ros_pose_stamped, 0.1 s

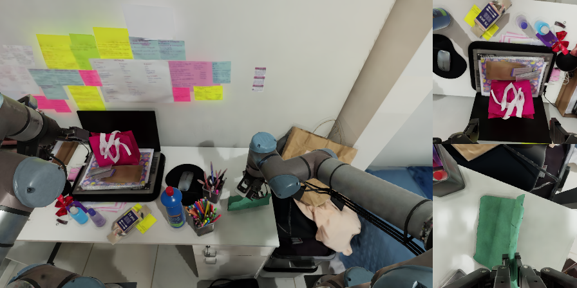R 347 -123 140, 0 1 -100, -95 -31 0, 9. L 377 453 434, 50 1 -87, -4 100 -1, 88. Camera -97 45 947, 66 -4 -75, -4 -100 2
right_pose: {position: {x: 0.3472, y: -0.1229, z: 0.1397}, orientation: {x: -0.810, y: 0.586, z: 0.003, w: 0.001}}
right_gripper: {position: 0.0091}
left_pose: {position: {x: 0.3767, y: 0.4529, z: 0.4337}, orientation: {x: -0.019, y: 0.966, z: 0.000, w: 0.259}}
left_gripper: {position: 0.0875}

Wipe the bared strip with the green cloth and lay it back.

right_pose: {position: {x: 0.3481, y: -0.1224, z: 0.1397}, orientation: {x: -0.821, y: 0.571, z: 0.003, w: 0.000}}
right_gripper: {position: 0.0000}
left_gripper: {position: 0.0876}
